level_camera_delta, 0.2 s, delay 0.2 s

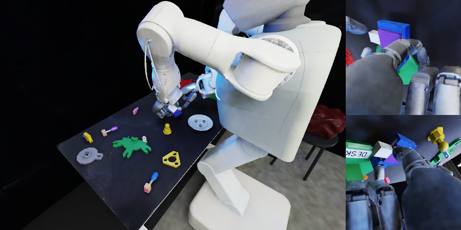R 46 551 798, -33 92 -21, 65 6 -76, 28, tips -47 -75 201, -45 -112 201, -26 -75 100, -5 -78 93, 13 -85 83. L -21 573 734, 42 90 13, -90 40 16, 0, tips -36 91 188, -38 97 189, -25 77 99, -4 79 94, 15 84 84. Camera 622, 0 62 79, 100 0 0

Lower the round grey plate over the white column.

R504488504500500500503t500500500i500500500m500500500l500500500 L481482481503493503521t495491505i497510505
